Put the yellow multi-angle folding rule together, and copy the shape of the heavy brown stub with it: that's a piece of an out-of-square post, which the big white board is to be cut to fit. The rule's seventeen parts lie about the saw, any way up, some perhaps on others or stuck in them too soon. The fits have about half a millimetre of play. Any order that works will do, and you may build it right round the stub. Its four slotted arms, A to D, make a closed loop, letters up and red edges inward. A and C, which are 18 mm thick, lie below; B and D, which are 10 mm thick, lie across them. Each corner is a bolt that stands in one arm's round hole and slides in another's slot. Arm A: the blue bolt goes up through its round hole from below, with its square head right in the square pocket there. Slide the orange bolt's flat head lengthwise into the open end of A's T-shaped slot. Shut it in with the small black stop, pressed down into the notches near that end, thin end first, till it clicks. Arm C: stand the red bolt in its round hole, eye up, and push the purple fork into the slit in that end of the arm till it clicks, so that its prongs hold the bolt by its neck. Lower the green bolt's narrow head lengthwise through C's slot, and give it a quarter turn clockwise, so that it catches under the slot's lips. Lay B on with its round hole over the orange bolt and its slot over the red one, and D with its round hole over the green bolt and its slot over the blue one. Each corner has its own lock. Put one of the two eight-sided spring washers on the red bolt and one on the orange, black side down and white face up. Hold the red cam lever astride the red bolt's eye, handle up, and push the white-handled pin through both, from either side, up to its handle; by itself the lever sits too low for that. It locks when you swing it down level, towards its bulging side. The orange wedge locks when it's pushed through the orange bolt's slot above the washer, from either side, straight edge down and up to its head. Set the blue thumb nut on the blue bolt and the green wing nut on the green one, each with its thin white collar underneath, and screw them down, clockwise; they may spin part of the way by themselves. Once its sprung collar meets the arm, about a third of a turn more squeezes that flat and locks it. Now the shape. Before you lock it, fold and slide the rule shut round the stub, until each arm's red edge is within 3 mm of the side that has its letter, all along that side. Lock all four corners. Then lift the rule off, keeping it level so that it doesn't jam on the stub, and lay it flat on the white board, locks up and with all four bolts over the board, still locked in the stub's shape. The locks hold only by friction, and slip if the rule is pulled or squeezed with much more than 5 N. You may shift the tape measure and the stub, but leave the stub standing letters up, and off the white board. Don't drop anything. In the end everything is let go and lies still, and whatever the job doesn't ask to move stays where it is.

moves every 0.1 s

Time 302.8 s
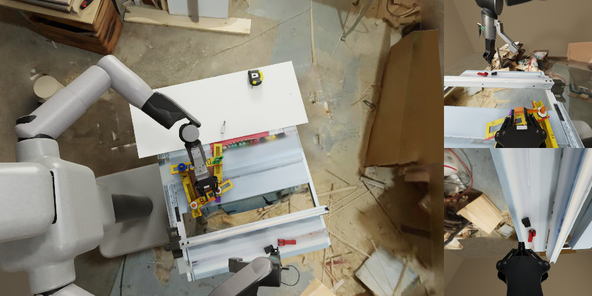C579 R549769200533594500500500600000e461686163 L489771253526550417405500470026e409715354

L496499499
L494499498
L494500499
L494501498
L494501499
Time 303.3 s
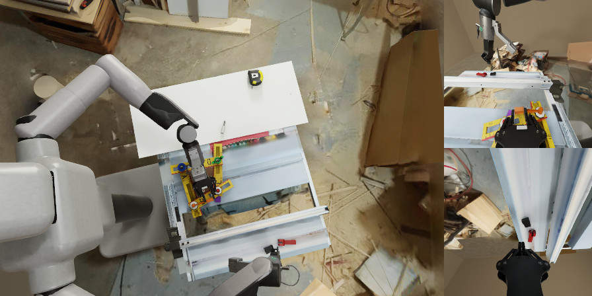C579 R549769200533594500500500600000e461686163 L487771252526550417405500470026e408715355

L495501499
L498501500
hold
hold
L496500499
L493501498
